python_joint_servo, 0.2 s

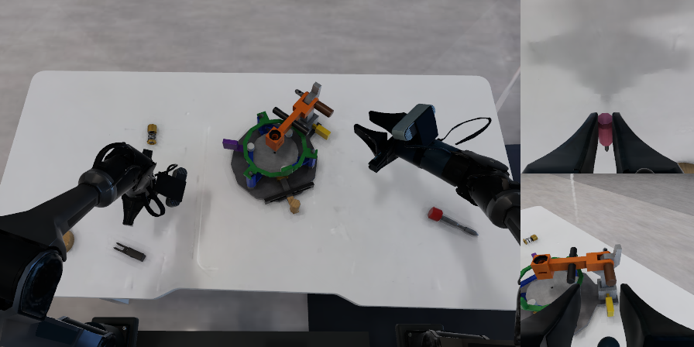R joints -5 90 -45 -80 -46 53, 388 -181 202, 65 67 -35, 71 -70 -1, 32. L joints -17 97 -50 20 45 68, 294 272 55, 13 22 -97, -98 15 -10, 12. Camera 2 1 852, 40 2 -92, 2 -100 -1
right.servo_j([-0.084, 1.574, -0.785, -1.399, -0.808, 0.925])
right.gripper.move(0.032)
left.servo_j([-0.299, 1.688, -0.876, 0.351, 0.782, 1.180])
left.gripper.move(0.012)

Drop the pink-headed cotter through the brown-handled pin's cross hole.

right.gripper.move(0.033)
left.servo_j([-0.344, 1.678, -0.994, 0.327, 0.680, 0.995])
left.gripper.move(0.000)
